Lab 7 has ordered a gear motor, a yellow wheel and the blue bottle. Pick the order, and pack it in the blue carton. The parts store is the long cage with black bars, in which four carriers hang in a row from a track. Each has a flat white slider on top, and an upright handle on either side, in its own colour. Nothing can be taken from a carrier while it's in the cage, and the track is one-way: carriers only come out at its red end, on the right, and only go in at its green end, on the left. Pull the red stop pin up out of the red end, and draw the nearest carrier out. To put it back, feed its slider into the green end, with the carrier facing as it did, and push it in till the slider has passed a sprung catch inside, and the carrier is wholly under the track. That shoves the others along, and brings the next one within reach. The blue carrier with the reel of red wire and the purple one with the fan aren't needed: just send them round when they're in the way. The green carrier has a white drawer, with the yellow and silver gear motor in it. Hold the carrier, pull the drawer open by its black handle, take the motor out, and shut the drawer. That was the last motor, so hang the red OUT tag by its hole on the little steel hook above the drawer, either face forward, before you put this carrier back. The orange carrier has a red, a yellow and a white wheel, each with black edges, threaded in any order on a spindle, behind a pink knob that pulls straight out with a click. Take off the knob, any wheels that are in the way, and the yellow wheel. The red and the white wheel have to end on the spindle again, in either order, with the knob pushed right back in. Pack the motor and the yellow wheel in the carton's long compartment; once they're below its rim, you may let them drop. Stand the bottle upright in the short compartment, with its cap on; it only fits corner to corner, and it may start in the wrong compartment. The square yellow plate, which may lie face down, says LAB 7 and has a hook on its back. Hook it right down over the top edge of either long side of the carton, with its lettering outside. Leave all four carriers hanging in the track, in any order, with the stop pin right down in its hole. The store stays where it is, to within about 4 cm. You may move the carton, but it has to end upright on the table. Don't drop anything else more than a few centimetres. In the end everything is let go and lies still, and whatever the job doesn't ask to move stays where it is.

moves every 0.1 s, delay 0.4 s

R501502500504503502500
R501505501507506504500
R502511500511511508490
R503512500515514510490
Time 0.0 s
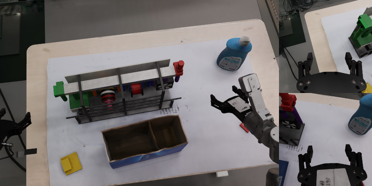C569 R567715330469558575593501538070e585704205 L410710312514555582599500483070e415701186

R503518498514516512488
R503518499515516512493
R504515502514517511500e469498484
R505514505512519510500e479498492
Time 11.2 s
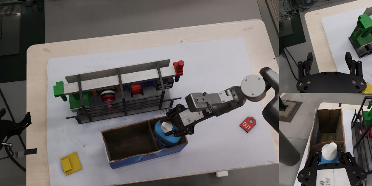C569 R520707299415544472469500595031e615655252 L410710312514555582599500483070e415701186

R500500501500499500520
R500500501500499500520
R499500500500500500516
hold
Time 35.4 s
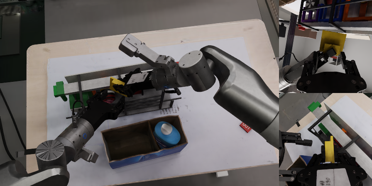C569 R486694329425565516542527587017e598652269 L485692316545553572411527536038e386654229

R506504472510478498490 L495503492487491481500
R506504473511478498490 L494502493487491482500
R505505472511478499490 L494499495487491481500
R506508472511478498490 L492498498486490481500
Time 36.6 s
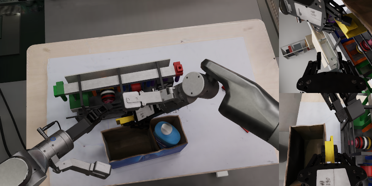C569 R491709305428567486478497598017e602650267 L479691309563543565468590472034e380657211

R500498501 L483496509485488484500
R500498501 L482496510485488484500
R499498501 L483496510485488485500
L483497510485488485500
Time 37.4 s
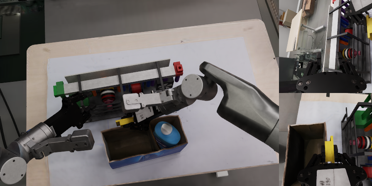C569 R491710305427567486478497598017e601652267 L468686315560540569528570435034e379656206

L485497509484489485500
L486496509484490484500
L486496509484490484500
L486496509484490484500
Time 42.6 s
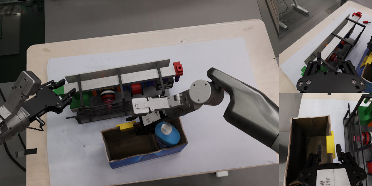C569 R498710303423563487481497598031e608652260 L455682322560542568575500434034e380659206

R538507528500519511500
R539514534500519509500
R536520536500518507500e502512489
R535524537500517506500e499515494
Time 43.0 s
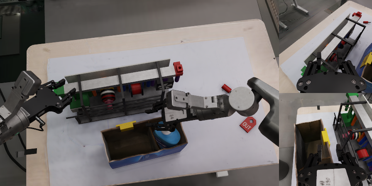C569 R511700307410544504503496600031e619651247 L455682322560542568575500434034e380659206

R531526536500516505500
R530527536500516504500
R528526536500515504500
R528528536500515504500
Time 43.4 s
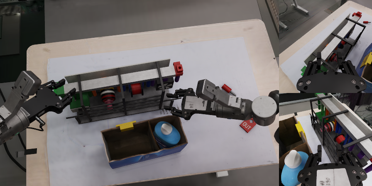C569 R525707323410533529529497596031e621654242 L455682322560542568575500434034e380659206

R522522529500512503500
R517517521500509502500
R508507512501505501500
R502502504
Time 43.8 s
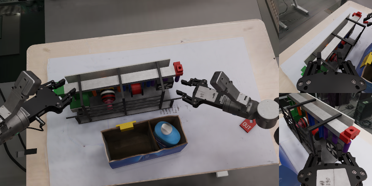C569 R537718339417527549550499586031e619659243 L455682322560542568575500434034e380659206

R500498501
R500498501
R500498501
R500498501
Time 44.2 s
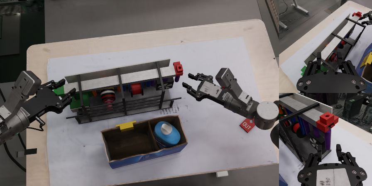C569 R541723344421526555557500582031e616663245 L455682322560542568575500434034e380659206

R500498501
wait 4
R493502504500499500495
R488503508500499501495
R488502507
R491502506
R493502507
R493502506
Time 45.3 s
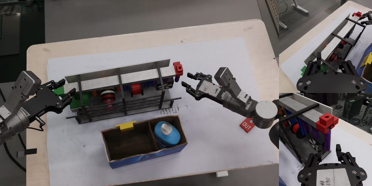C569 R539723346420526554556500583027e615664246 L455682322560542568575500434034e380659206

R495502505
R495502504500500500491
R495502504500500499491
R494502504500500499494
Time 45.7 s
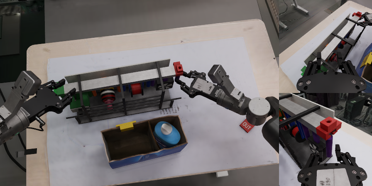C569 R535724348420525554556501583027e613666248 L455682322560542568575500434034e380659206

R496501503
R498502501
hold
R500501500499500500482
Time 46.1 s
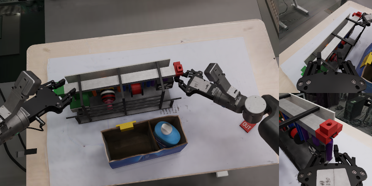C569 R533724349420525555556500583018e611667250 L455682322560542568575500434034e380659206

R500501500499500500482
R500501500500500500487
R500501500500500500487
R500501500500500500487
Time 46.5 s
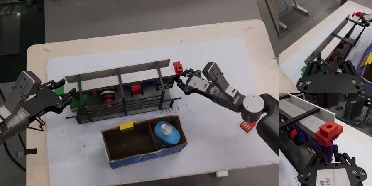C569 R532725350420526554556500583014e611667250 L455682322560542568575500434034e380659206

hold
hold
hold
hold
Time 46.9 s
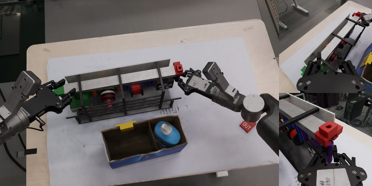C569 R532725350420525554556500583014e611667250 L455682322560542568575500434034e380660207

R513500501 L511499503
R525500503 L523498505
R534501505 L530496505
R535501506 L531495504
R542500508 L531495505
R549500509 L531495505
R555494510 L520496502
R555487510 L507497500
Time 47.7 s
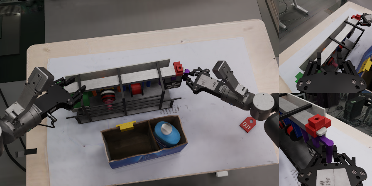C569 R543725351419525553555501583014e611667250 L464682325559543568576499435034e383664213

R536462510501503500490
R518444508501504500490e522479481
R504433503502502500490e523477477
R501432502502503501490
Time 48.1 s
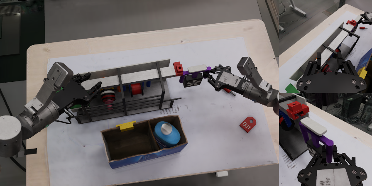C569 R563723354419526553555501583014e613665249 L471681326560542568575499434034e386668218

R484440496
R469446492502502500490
R453461486
R446472483502500501490
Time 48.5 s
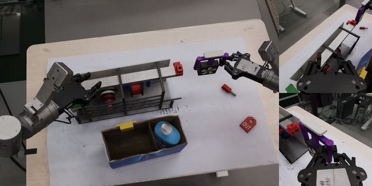C569 R567702356423527557560502580014e619658244 L471681326560542568575499434034e386668218

R441484482501500501490
R440490482500500500490
R440494482500500501490
R438496481e493518508
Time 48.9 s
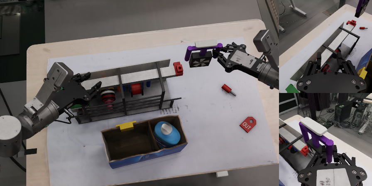C569 R552686352425526561563500578014e623652239 L472681326560542568575500434034e386668218

R438500480500500501490e490522511
R439499481
R439497481
R439498481500500500490
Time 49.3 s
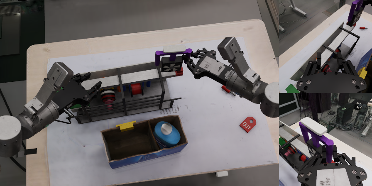C569 R529684345426527562564500577014e622654240 L472681326560542568575500434034e386668218

R450498484
R460496486e482520512
R482497495e490514505
R493496497
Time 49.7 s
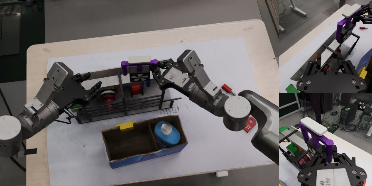C569 R506686338428527564567500574014e616662246 L472681326560542568575500434034e386668218

R500497501
R500497501
R500497500
R500497500
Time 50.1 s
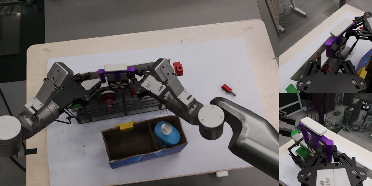C569 R496685334427527563566501576014e611668250 L472681326560542568575500434033e386668219

R500497501
R500497501
R500497500
R500497500
R500497501
R500497501
R500497500
R500497500 L505505505500500500494
R500497500 L509509509499500499494
R501497500 L509509508
R500497500 L506506508
R500498501 L505505508499500499500
R500498501 L505506507
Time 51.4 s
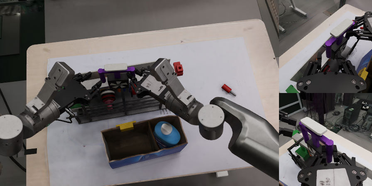C569 R496685334427527563566500575014e611668250 L473683328560542568575499434029e387669220

R500498501 L505505506
R500498501 L505504505499501500490
R500498500 L505504505500500500490
R500498500 L504504506500500500493
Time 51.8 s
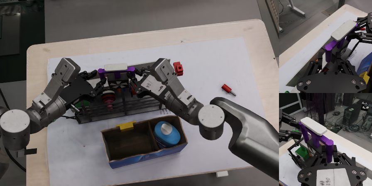C569 R496685334427527563566500576014e611668250 L475685330561543567575498434028e389670223

L504504504
L501502503
hold
L500501501500500500482
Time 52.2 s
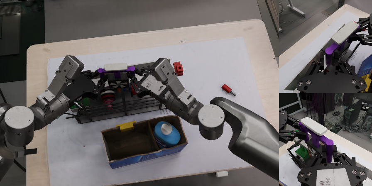C569 R496685334427527563566500575014e611668250 L477686332561543567574498433019e391671225

L500501501500500500482
L501501500500499499487
L501501500499499499487
L500501500499500500487
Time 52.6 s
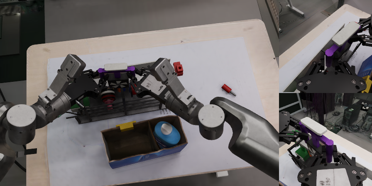C569 R496685334427527563566500575014e611668250 L477686333561543567574498433014e391671226

hold
hold
hold
hold
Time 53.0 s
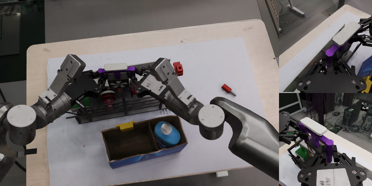C569 R496685334427527563566500575014e611668250 L477686333561543567575498434014e391672226

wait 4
R500500500500500500514
R500500500500500500511
R500500500500500500508
L501498501
L501498500
L500498500
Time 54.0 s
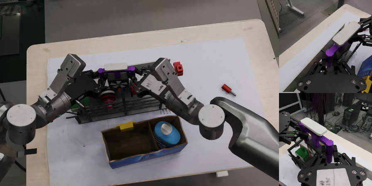C569 R496684334427526563566500576023e611668249 L477687333561544566575497433014e391672226

R507499494 L500498500
R513497488 L500498501
R528500485 L489498500
R541505484500498500500 L477498499
R552517490500498499508 L457498499501498500490
R557525495500498499508 L446498499501497500490
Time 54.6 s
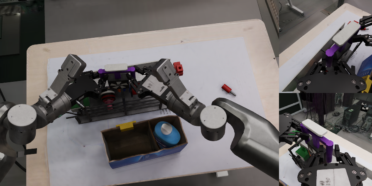C569 R498683332427526563566500575024e614665246 L477687333561544566575497433014e390671225

R555535503499499499506 L440500499501497501490
R552542510498499498500 L441500498
R542548516498498498500 L440500498500497501490
R536551522499499499500e491524506 L440500498500496501490e490487476
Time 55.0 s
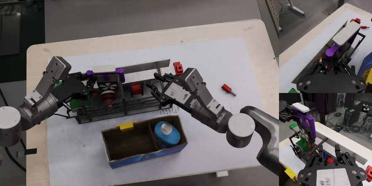C569 R516687328424524560562500579030e622658237 L464686331561542567575497434014e386667218

R527553525499498500500e485534512 L441501498500497501490e492489478
R524553527 L441503498
R519540524499500500500 L441506498501497501490
R514531518 L441509498501496501490
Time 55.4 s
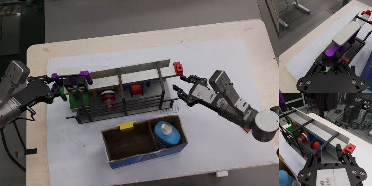C569 R533704334422526557559499581032e623658234 L441686329559543568576498435014e380659208

R507515510 L449522498500496501490
R502506503 L455532499500495501490
R499501500 L476546498500496501490
L491555499500496500490
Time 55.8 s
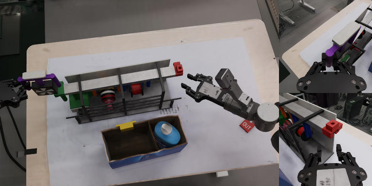C569 R541720344421526555557500582032e617668238 L419689327558542570578498437014e378656202

L503559499
L504558499e512532506
L513544502e512528505
L523530504
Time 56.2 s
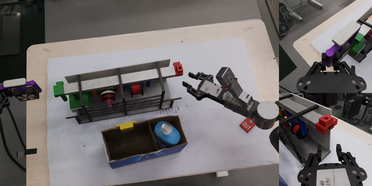C569 R541722344421526556558500582032e616670240 L407705327553542574581501442014e379659201

L523513504
L520505502
L512499502
L506498500
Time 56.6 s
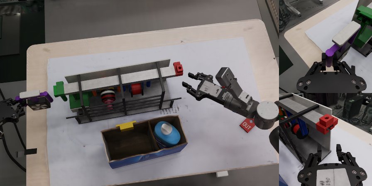C569 R541722344421526555557500582032e616670240 L411724327552542574582500443014e383668203

hold
L501498500
L501498501
L501498501
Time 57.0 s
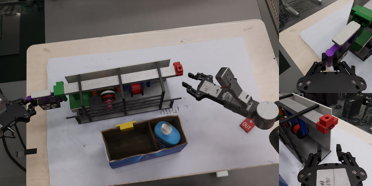C569 R541722344421526555557500582032e616670240 L416726328552542574582499443014e384670204

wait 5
L502499500
L504499500499500500490
L508500501
L512499502
L516500501
L517500501
L522501502
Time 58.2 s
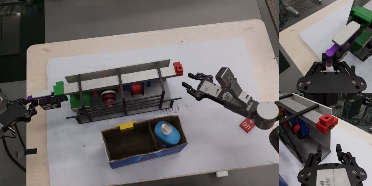C569 R541722344421526555557500582032e616670240 L417725328552543574582499443014e384670204

L528501503
L532499503
L530499503
L520499502
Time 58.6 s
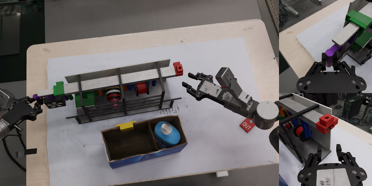C569 R541722344421526555557500582032e616670240 L423726330551543574583499443014e385672205

L517499501
L515500502
L516500501
L513500501
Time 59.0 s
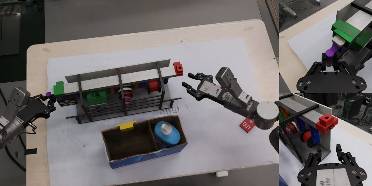C569 R541722344421526555557500582032e616670240 L433725331552543574582499443014e387674207

L508500500
L508500500
L509500500
L511500500
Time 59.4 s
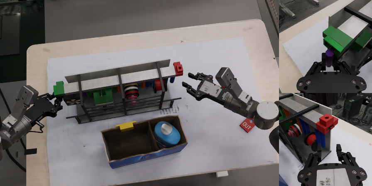C569 R541722344421526555557500582032e616670240 L437725332552543574582499443014e388675208

L510500500
L508500500
L506500500
L504500500
